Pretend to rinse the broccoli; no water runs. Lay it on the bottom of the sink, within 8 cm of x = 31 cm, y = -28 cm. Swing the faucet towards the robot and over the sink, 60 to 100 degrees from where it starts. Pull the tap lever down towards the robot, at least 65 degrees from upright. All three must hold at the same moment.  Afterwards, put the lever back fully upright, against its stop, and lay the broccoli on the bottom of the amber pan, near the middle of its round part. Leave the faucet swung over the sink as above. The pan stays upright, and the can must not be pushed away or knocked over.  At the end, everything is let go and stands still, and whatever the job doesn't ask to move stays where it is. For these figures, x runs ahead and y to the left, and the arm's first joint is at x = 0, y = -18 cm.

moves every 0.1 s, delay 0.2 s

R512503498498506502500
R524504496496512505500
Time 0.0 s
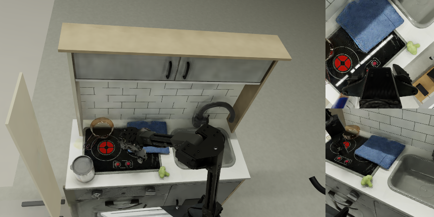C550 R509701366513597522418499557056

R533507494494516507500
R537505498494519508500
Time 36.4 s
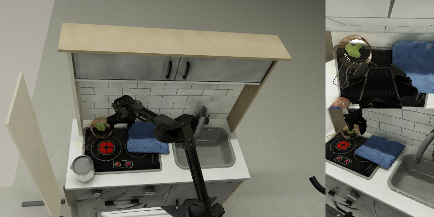C550 R494708396493599512401495484048

R501498501
R501498501
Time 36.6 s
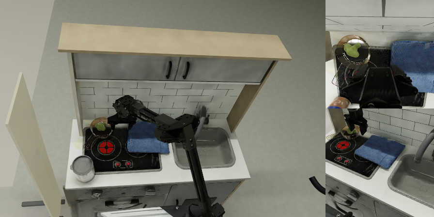C550 R494708396493599512401495484048

R501498501
R501498501
R501498501
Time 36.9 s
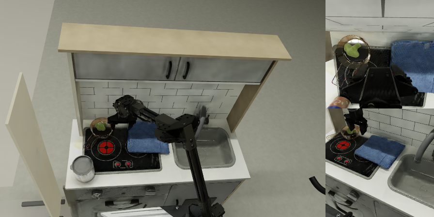C550 R494708396493599512401495484048

hold
hold
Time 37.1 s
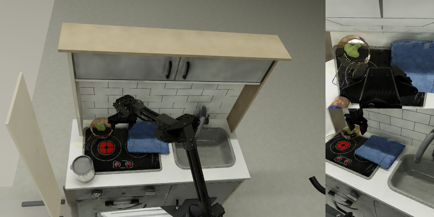C550 R494707396493599512401495485048

hold
hold
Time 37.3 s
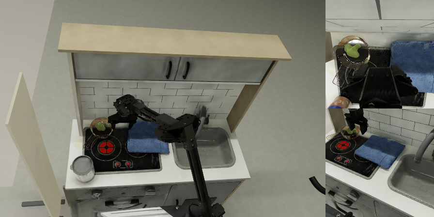C550 R494707396493599512401494485048

hold
hold
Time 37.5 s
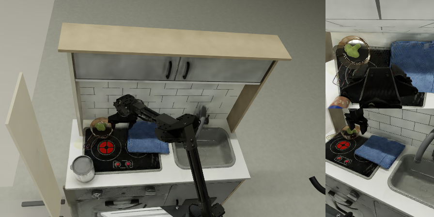C550 R494707396493599512401494485048

hold
hold
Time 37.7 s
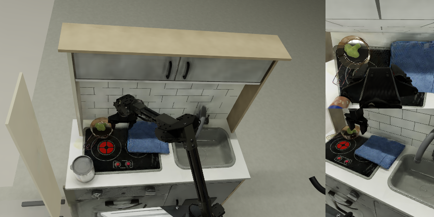C550 R494707396493599512401494485048

hold
hold
